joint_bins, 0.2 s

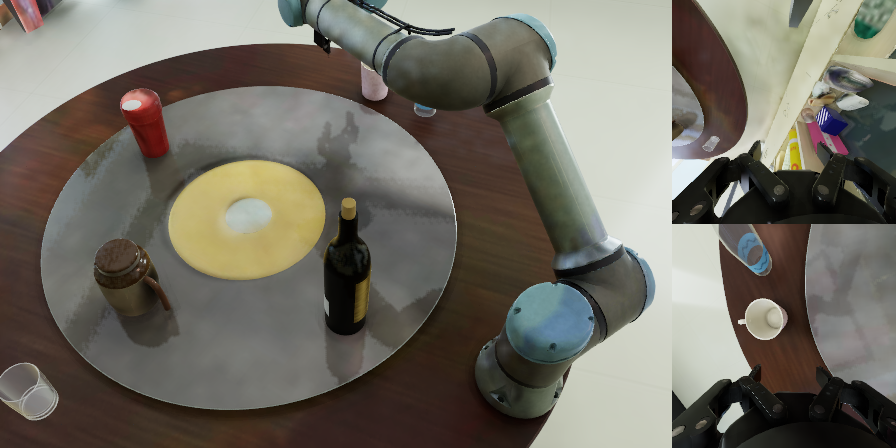R joints -152 -141 -47 -69 81 -14, 251 -1163 152, -4 -26 -96, 75 63 -20, 87. L joints -75 -53 -112 -77 81 14, 368 226 428, 49 -1 -87, 0 100 -1, 88. Camera 359 103 980, -5 -63 -77, -100 8 0

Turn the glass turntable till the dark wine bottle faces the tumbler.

137 119 134 139 122 93 255 128 128 128 128 128 128 255
